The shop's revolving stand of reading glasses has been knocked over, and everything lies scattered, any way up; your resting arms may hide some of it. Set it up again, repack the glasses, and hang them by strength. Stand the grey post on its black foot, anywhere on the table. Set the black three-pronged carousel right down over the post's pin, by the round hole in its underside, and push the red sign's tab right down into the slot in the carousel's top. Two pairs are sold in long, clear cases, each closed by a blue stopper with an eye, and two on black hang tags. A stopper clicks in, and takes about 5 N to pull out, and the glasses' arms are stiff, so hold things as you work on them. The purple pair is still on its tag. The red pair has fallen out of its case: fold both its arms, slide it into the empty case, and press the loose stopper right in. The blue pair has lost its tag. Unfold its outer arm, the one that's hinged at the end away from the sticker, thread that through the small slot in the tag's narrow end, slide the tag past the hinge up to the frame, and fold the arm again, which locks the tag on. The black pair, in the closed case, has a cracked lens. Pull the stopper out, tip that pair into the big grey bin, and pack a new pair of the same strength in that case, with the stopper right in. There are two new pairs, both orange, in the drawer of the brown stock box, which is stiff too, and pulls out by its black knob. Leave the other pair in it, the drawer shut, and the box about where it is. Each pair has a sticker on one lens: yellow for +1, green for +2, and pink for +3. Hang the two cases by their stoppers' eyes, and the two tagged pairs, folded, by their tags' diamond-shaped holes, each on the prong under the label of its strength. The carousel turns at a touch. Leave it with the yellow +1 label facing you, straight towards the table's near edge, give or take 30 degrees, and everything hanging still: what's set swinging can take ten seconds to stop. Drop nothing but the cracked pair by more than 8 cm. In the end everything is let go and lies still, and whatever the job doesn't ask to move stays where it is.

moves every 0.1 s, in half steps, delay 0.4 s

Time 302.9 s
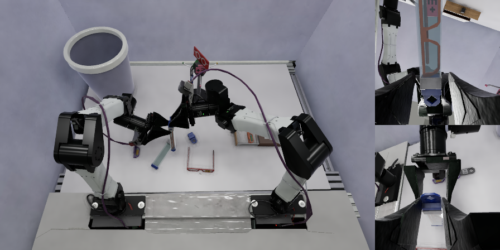C561 R482667347402520495503535593028 L483675344588545484502530595049

R492470507511500507490 L498504498
R492470507511500507490 L500506498
R494472506509500507490 L500504498
R494474504508500505490 L498504498
R496478504506500506490 L498504498
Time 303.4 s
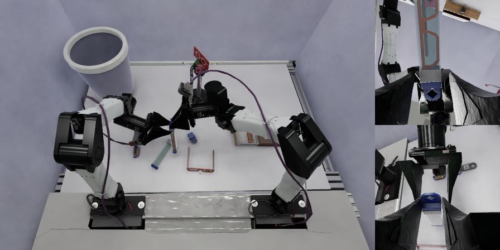C561 R482667347402520495503535593028 L483675344588545484502530595049

R496482502 L498504498
R498488500 L500504498
R500492500 L500504498
R500494498 L500506498
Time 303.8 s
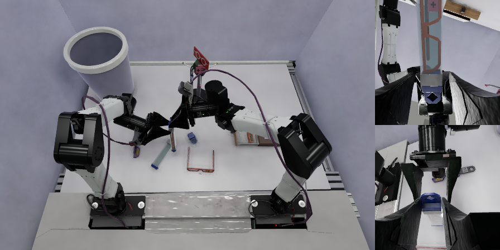C561 R481665348402518496502533594028 L483675344588545484502530595049

R500494498 L500504498
R500496498
hold
hold
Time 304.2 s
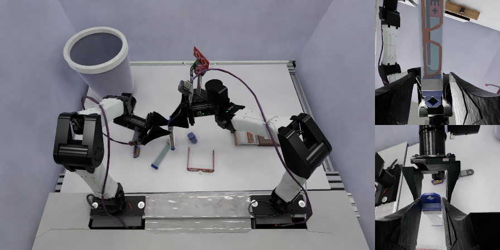C561 R481664348402517496502531595028 L483675344588545485502529596049

hold
hold
L480490503
L460480507
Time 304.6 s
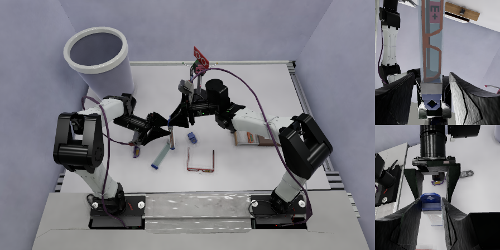C561 R481663348401517496502531595028 L483676344588546485501529596049

L444470508
L435460513
L456472505
L478488496492506499500
R511502513502518496490 L495498490490508499500
R522502526504534496490 L500500494492506499500
R533502536506548494490 L500500500494504498500
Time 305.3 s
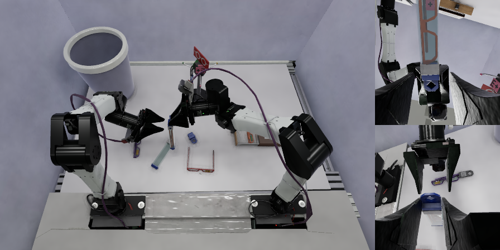C561 R481663348401517496502531595028 L474671347588547489498526597049

R543514539503554492490 L498500502494504498500
R543528543501558490490
R542536547501560488490
R542540547501562488490
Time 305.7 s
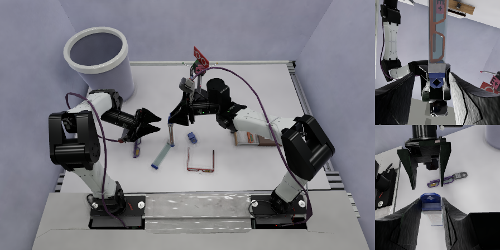C561 R483660352402517508512527596028 L473671345588546487500528596049

R543536547501562488490
R548534549503564490490
R552532550503564490490
R554534548503564490490
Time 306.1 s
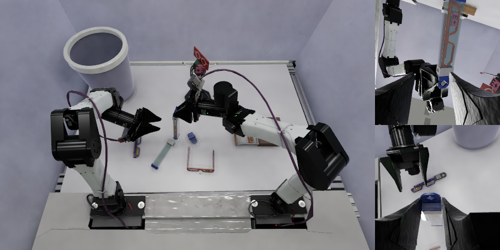C561 R488659358408519533537522590028 L473671345588545484502530595049

R554532548503564490490
R556530548503566490490
R556530548503566490490
R558528548505566490490
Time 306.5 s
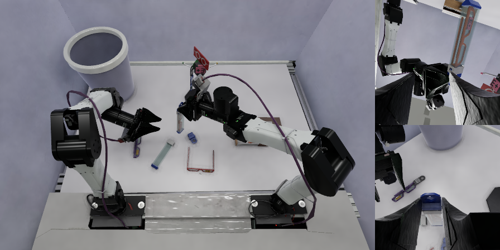C561 R492660363419520555558518579028 L473671345588545484502530595049

R560528548505566490490
R558528550505566490490
R554530552505566490490
R539528543504550494490
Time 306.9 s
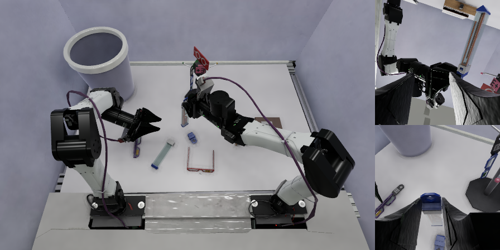C561 R497660369438520576578513561028 L473671345588545484502530595049

R535522538504548494490
R535518534504544496490
R529514534506542496490
R522522524502532496490
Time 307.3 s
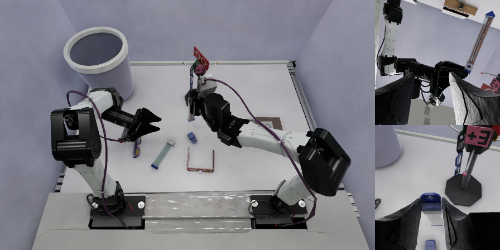C561 R505661376465519592594506535028 L473671345588545484502530595049

R522526521502528494490
R519526517502526496490
R517524519502526496490
R515524519502528496490
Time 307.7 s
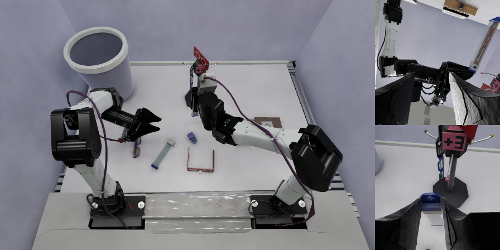C561 R508660379480517596598505520028 L473671345588545484502530595049

R515524519502528496490
R513524515500522496490
R511526509500516496490
R506528506498510496490
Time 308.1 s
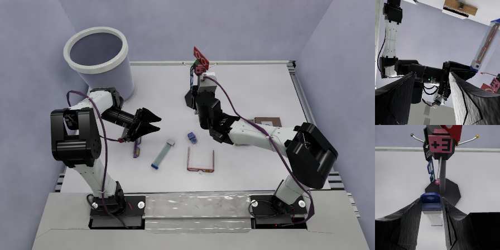C561 R511660381490515598600503509028 L473671345588545484502530595049

R504530504498508494490
R500530504498506496490
R500530504498506496490
R498528502496504496490
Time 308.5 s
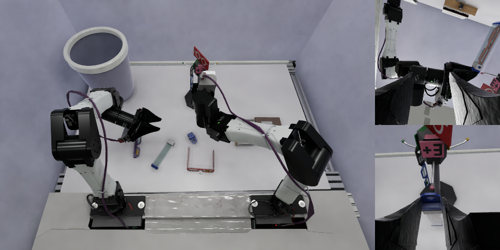C561 R513659383499514599600503501028 L473671345588545484502530595049

R500516500
hold
hold
hold
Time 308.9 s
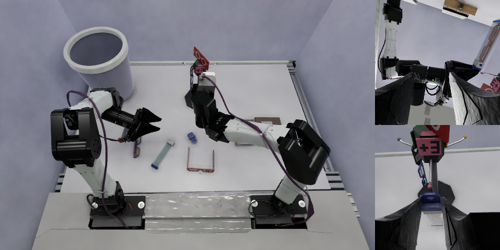C561 R513662384501514599600501499028 L473671345588545484502530595049

hold
hold
R500502504
R499502510
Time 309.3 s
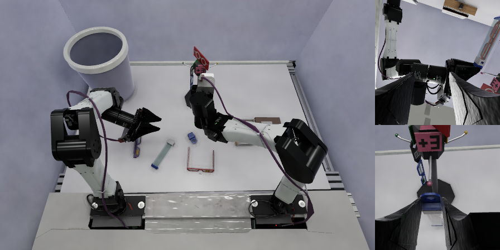C561 R513663384502515599600501498028 L473671345588545484502530595049

R499502514
R497506518498500502490
R497514518
R497518520
R501518516
R503516514
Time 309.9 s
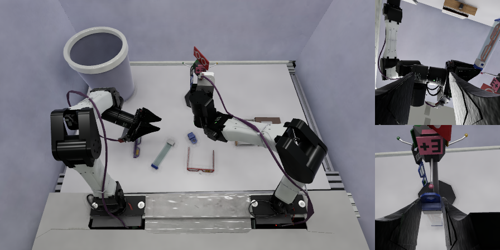C561 R512661384502514599600502498028 L473671345588545484502530595049

R505512512
R505512510
R505512510
R505512510
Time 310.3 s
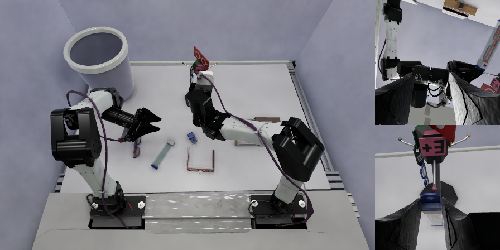C561 R511662386502514599600503498028 L473671345588545484502530595049

R503512508
R500508506
R498506502
hold
hold
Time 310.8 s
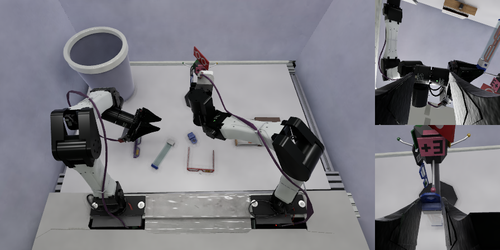C561 R512663386502515599600503498028 L473671345588545484502530595049

hold
hold
R502496502
R502498506
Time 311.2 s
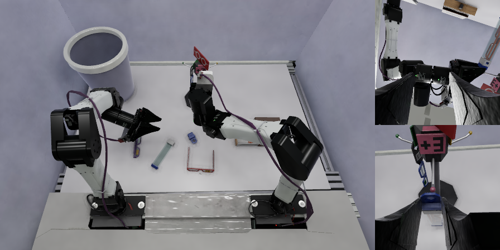C561 R511664387501516599600502499028 L473671345588545484502530595049

R503498508
R503498510
R503500512
R503500512
R503500512
R501500510
R500500506
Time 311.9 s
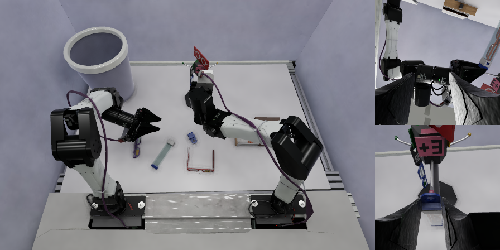C561 R512664388501516599600503498028 L473671345588545484502530595049

R498502504
hold
hold
hold
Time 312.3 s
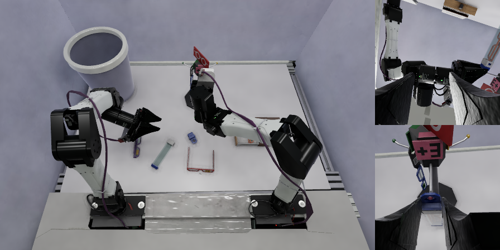C561 R512663390502516599600503498028 L473671345588545484502530595049

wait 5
R500500502
R500500506
R501500508504500500490
R501500508
R499500512
R499500516
R500500524
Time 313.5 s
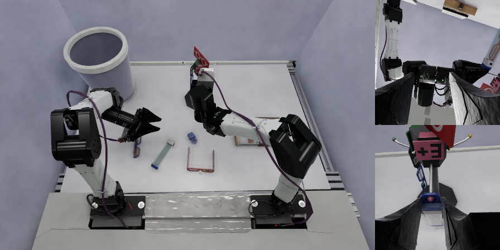C561 R512664391501516599600502498029 L473671345588545484502530595049

R500498530
R498496532
R498494530
R498496522
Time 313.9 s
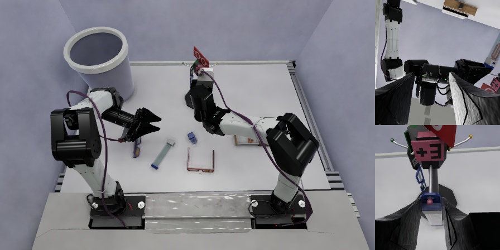C561 R513665393502515599600502498029 L473671345588545484502530595049

R497496516
R497498514
R497498516
R497498516
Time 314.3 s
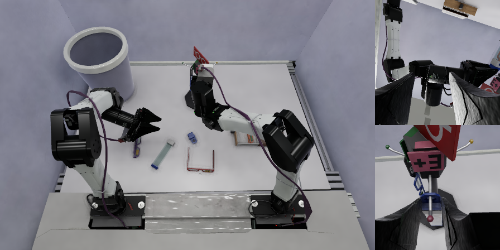C561 R513665398502515599600503498029 L473671345588545484502530595049

R499504510
R500508504
R500508500
R500506500
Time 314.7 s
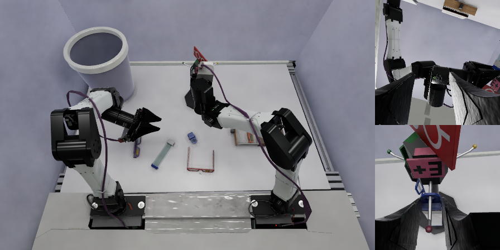C561 R512665400502514599600503498029 L473671345588545484502530595049

R500506498
R500506498
R500506498
R500506498
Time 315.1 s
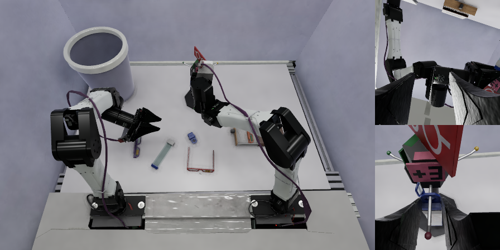C561 R512665401501514599600503498029 L473671345588545484502530595049

R500506498
R502506498
R502506498
R502506498
R502506498
R502506498
R502506498
R502506498
R502506498
R502506498
R502506498
R502506498
R502506498
R502506498
R502506498
R502506498
R502506498498500498522
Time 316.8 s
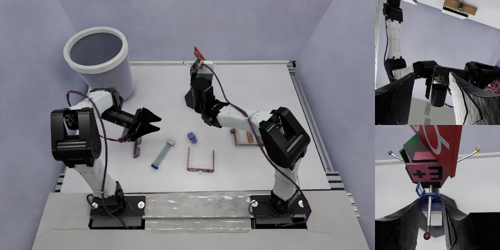C561 R512665401501514599600504498029 L473671345588545484502530595049

R502506498498500498522
R502506498498500498521
hold
hold
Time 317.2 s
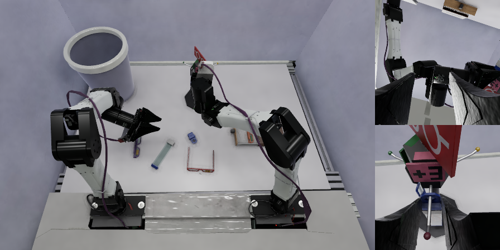C561 R512665401501513599600504498029 L473671345588545484502530595049

hold
hold
R498496502
R498496502
